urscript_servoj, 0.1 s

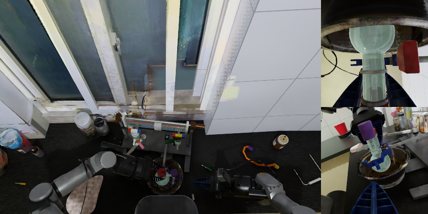R joints -22 -73 60 -83 6 -62 -31, 268 -169 114, 14 97 -21, 93 -20 -30, 0. L joints -44 54 -57 -98 122 47 -9, 305 -17 131, -12 -86 -50, 99 -14 0, 34. Camera 45 -24 1316, 45 1 -89, -1 -100 -2
servoj([-0.3762, -1.2666, 1.0485, -1.4455, 0.1130, -1.0796, -0.5420]) # right
rq_move(255) # right
servoj([-0.7744, 0.9453, -0.9886, -1.7061, 2.1219, 0.8139, -0.1547]) # left
rq_move(170) # left

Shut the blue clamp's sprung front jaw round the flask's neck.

servoj([-0.6216, -1.1738, 1.1019, -1.3768, 0.3294, -1.0688, -0.5230]) # right
rq_move(255) # left
